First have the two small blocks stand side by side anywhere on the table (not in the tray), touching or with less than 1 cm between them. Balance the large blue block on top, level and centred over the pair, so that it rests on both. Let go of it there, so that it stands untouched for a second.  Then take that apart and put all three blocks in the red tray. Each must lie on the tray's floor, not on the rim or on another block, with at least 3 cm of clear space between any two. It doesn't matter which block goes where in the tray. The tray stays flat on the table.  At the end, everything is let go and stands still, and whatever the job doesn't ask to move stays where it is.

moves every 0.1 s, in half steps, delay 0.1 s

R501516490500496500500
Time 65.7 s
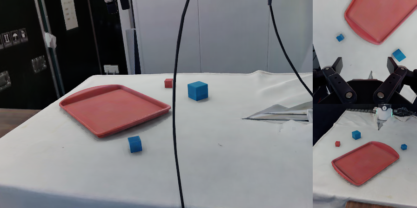C522 R475521452510599497526500597089e582432422

R500532480500492502500
R499564462500486504495
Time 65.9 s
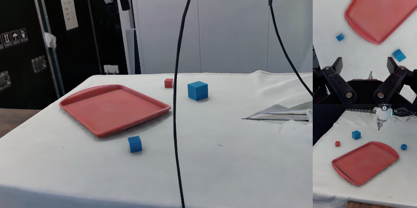C522 R475524450510599497523500597089e582432421

R500584452500482504495
R501598443501480506491
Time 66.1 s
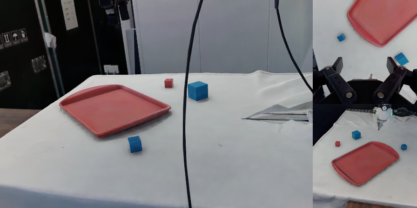C522 R475532445509600498517501599083e582432420

R497600442501478506500
R497602440499476506492
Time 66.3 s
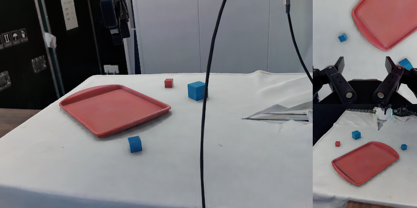C522 R475543439507600499508500600079e580433418

R499604440499476506500
R497602440501478506491
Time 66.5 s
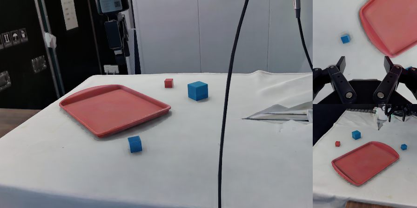C522 R475554432506600499499501600075e578434416

R498602438501478506495
R495596440499478506492
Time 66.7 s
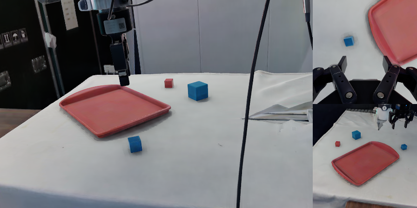C522 R475564426504600500491500600070e574436413

R498596448499480506500
R497578462499484506494
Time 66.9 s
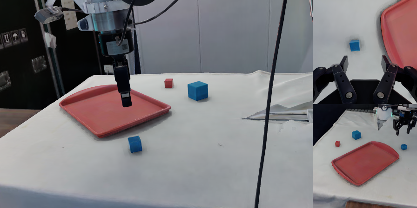C522 R475574420502600500483500599066e569439410

R496566468499486504500
R496542480498490502500
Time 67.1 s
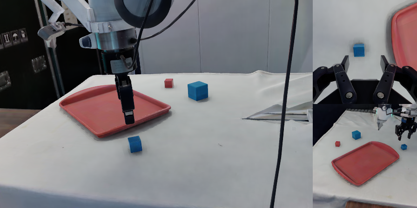C522 R475582416501600500478500598063e566441408

R497530490
R496512499
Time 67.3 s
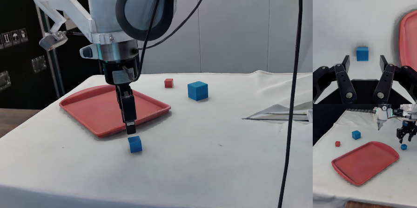C522 R475585415501600500476500597063e564443407

hold
hold
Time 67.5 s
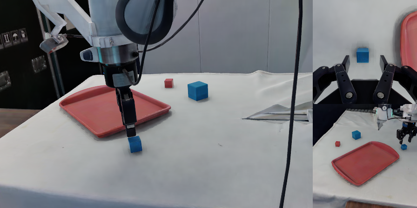C522 R475586415501600500476500597063e563443407

hold
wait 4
R500512500
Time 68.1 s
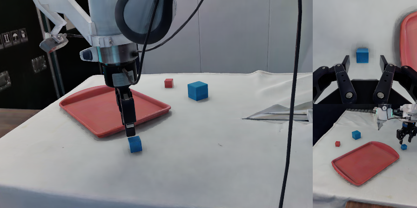C522 R475586415500600500476500597063e563443407

R498526502
R499538504500500502495
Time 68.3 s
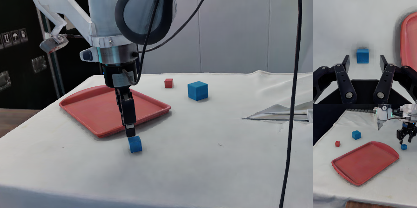C522 R475588415500600500476501597063e562444407

R498540502502500502495
R498528500
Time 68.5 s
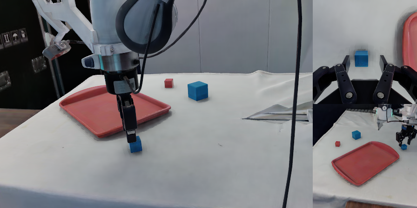C522 R474592416500600500476500597058e560446406

R500520498
R498508500500500500460
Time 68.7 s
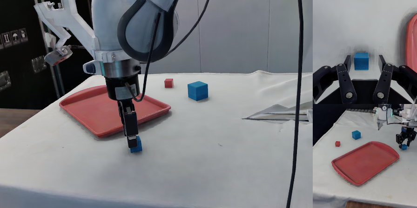C522 R475594416500600501476499597058e558447406

R498504502500500500460
R498500500500500500460
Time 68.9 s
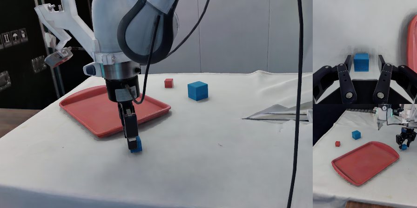C522 R475594416500600500476499597047e558447406

R498500500500500500460
R500502500500500500463
